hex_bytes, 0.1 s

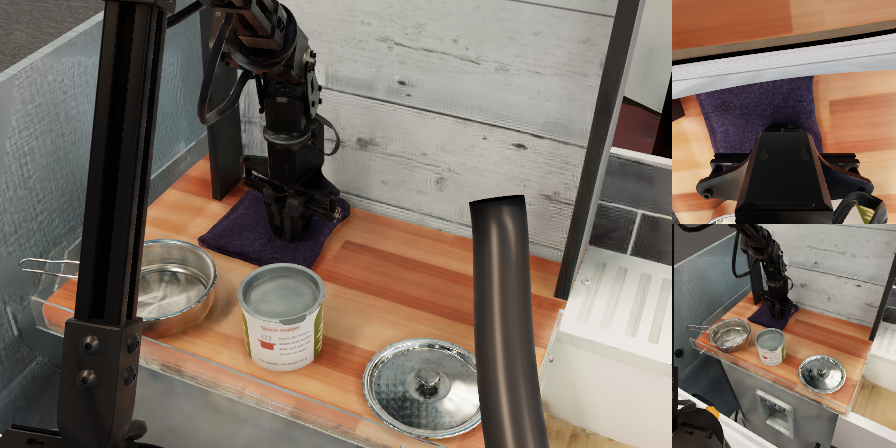R -40 441 588, 0 100 4, 84 2 -55, 3. Camera 462, 0 60 80, 100 0 0

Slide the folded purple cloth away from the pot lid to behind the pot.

7F57DF80081380D81FF45
